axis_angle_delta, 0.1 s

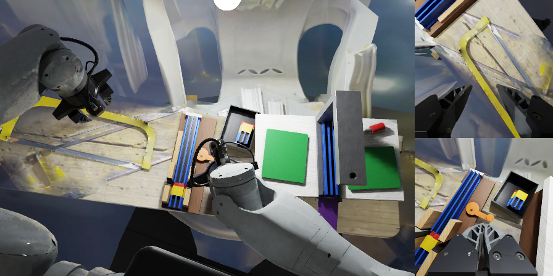R 296 75 51, 36 26 -90, 58 -82 0, 0. L 320 387 77, 0 -11 -99, -89 45 -5, 48. Camera 88 22 992, 27 10 -96, 35 -94 0

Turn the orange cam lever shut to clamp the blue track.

right position: 1.4 0.0 -0.2; rotation: -0.42 -0.89 0.19 0.3
left position: -0.2 2.5 0.0; rotation: -0.04 0.09 1.00 5.8; gripper: 4.9
